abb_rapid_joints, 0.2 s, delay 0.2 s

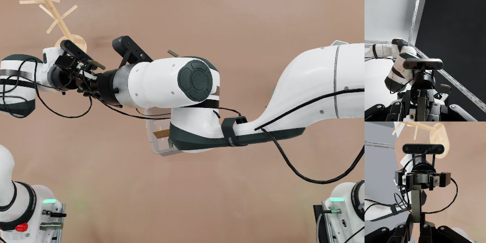R joints 62 20 10 -101 -29 173 118, 235 261 401, 26 74 -61, -23 -57 -79, 15. L joints 57 38 -57 -146 -70 76 63, 293 253 384, -29 -72 63, 26 57 78, 32. Camera -93 20 1037, 36 1 -93, -1 -100 -1
T_ROB_R: MoveAbsJ [61.9,19.8,10.2,-101.3,-29.3,173.5,118.4], vmax, fine, tool0;
T_ROB_R: g_MoveTo 15.4;
T_ROB_L: MoveAbsJ [56.7,37.8,-57.2,-145.6,-70.1,75.8,62.7], vmax, fine, tool0;
T_ROB_L: g_MoveTo 32.1;

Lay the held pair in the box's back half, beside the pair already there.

T_ROB_R: MoveAbsJ [62.1,20.2,10.0,-101.1,-29.3,173.4,118.6], vmax, fine, tool0;
T_ROB_R: g_MoveTo 0.0;
T_ROB_L: MoveAbsJ [58.8,35.8,-58.1,-148.0,-70.1,75.0,64.2], vmax, fine, tool0;
T_ROB_L: g_MoveTo 32.2;
